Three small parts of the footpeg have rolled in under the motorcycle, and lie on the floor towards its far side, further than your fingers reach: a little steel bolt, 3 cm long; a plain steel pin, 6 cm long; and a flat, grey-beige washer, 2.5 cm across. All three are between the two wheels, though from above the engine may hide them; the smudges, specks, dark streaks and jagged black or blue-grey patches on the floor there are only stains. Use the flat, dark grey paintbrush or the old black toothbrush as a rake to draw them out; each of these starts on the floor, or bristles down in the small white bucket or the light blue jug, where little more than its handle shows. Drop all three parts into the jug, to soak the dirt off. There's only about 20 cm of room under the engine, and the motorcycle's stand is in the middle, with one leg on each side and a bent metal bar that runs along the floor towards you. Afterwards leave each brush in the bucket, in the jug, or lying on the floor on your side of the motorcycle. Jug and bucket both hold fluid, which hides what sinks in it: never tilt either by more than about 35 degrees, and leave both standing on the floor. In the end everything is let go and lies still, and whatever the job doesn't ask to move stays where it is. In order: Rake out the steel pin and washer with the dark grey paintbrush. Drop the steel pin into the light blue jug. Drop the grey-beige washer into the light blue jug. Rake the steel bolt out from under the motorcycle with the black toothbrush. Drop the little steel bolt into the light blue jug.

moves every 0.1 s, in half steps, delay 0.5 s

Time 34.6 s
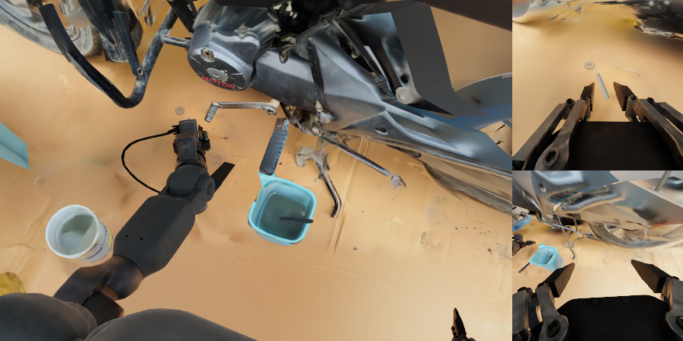C570 R596709264511561579599502484101e545650126 L458797392491564576599499512035e431703263

L495508494498500501493
L495508494498500501493
L493508494498500501493
L495508494
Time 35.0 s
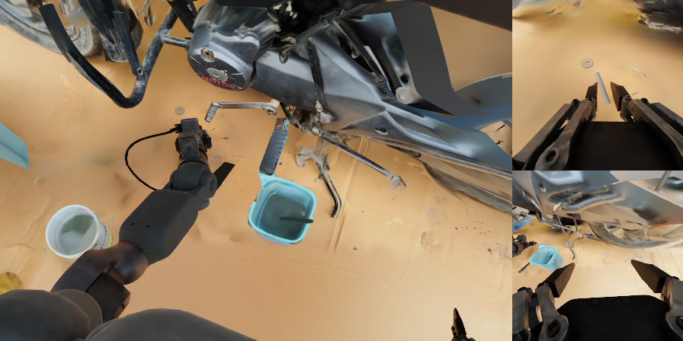C570 R596709264511561579599502484101e545650126 L458802394491564576599499513016e433702269

L495508494
L495508494
L495508494
L495508494
L495508494
L495508494
L495508494
L509486467
L523466441
L553440419497510499493
L572424412499520498493
L568410409501526497493e418488427
L560408406499528498493e410478438
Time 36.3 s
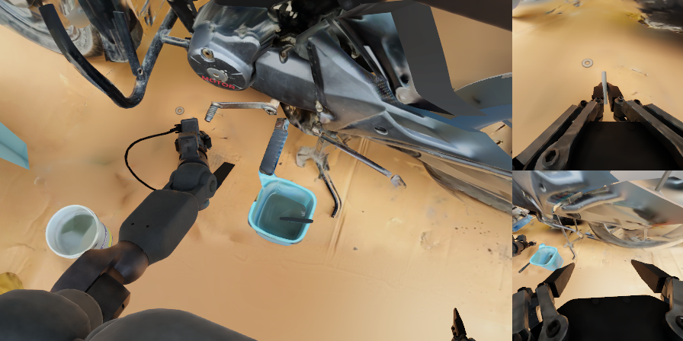C570 R596709264511561579599502484101e545650126 L458802393490564576599500513008e432702268

L559402407499530498493
L564404405498530496493
L560406404499530498493
L558404405499530498493
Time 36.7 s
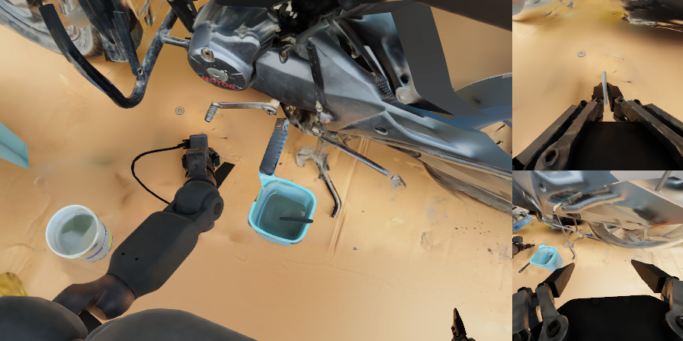C570 R596709264511561579599502484101e545650126 L467792376496567574600501505008e423703253

L567412401498532496493
L573420400497532497493
L576446412497528497493
L576464430499524498493
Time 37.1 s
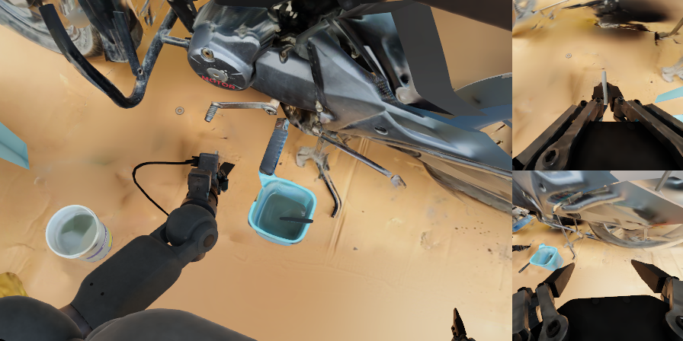C570 R596709264511561579599502484101e545650126 L477775357511569572599501484008e407697242

L577498443497520499493
L581516452496518500493
L584530462496516500493
L583536464496514500493
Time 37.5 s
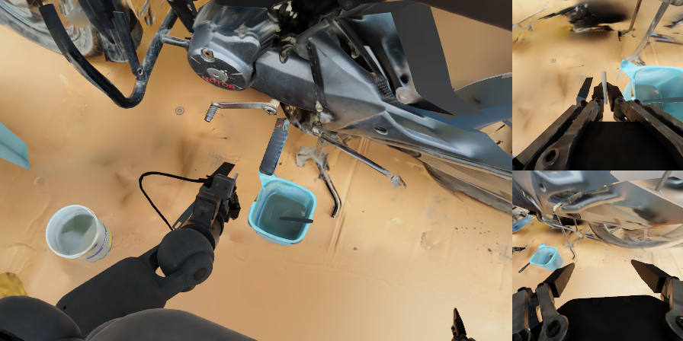C570 R596709264511561579599502484101e545650126 L490760337526570566593500463008e397692237

L548524480498508501493e522514523
L517506494e504504518
L499496507
L503496501
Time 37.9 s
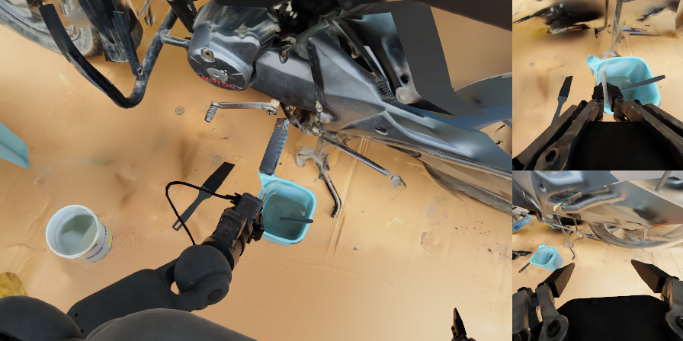C570 R596709264511561579599502484101e545650126 L505760326535572560587499450008e399693238

L503496501
L501496502
L501496502
hold
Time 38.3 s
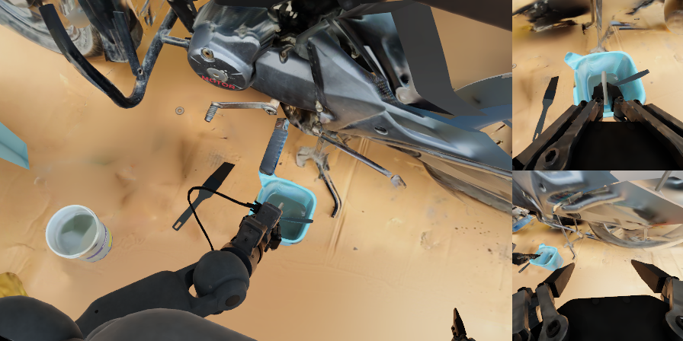C570 R596709264511561579599502484101e545650126 L513765322537573557584499446008e404696241

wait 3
L502514505
L504530509
L505540506
L504542505
L503526503498502501517e503502516
L500512500498500501517e498500514
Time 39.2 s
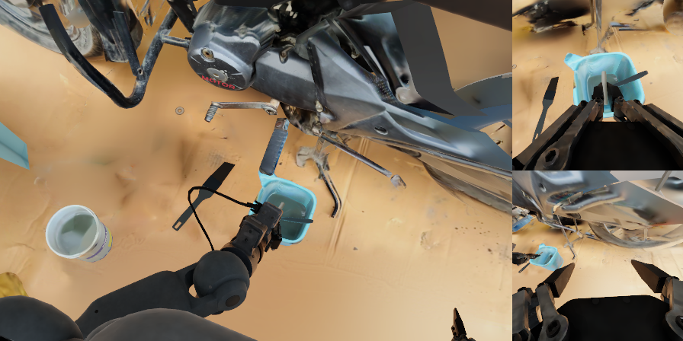C570 R596709264511561579599502484101e545650126 L513764323538573558584499446008e404696241

L500502500500500500514
hold
hold
hold
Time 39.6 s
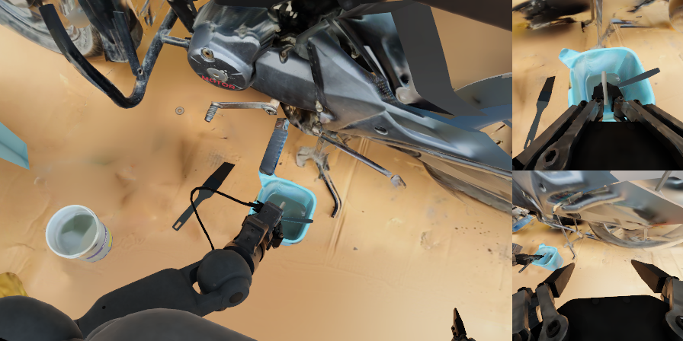C570 R596709264511561579599502484101e545650126 L514771324538573557584499446009e406697243

hold
hold
hold
hold
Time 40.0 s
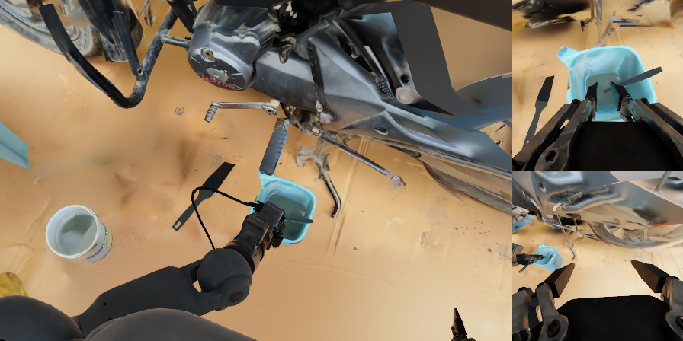C570 R596709264511561579599502484101e545650126 L514771324538573557584498446024e405697244

hold
L487458500
L474416496
L444414532509492496500
L420440561512484492500
L400486583509478496500
L405508594507476497500e475484507
L407534600506474499506
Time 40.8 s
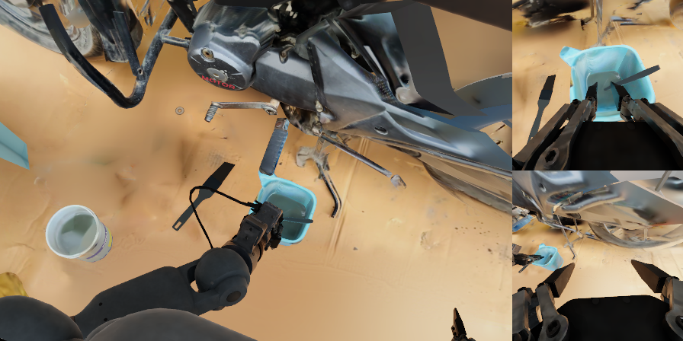C570 R596709264511561579599502484101e545650126 L512767324537574556584499446024e403696244

L412544602504474500506
L418550604503472501507
L419550607503470501500
L420552605502470499506
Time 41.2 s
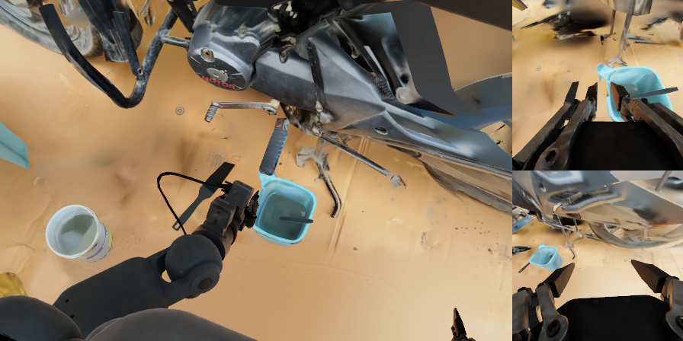C570 R596709264511561579599502484101e545650126 L497758336533568565590498456024e395691244

L420554605500472500505
L419554606501472502506e559528532
L419552606503470501500e566526538
L419556601500470500506
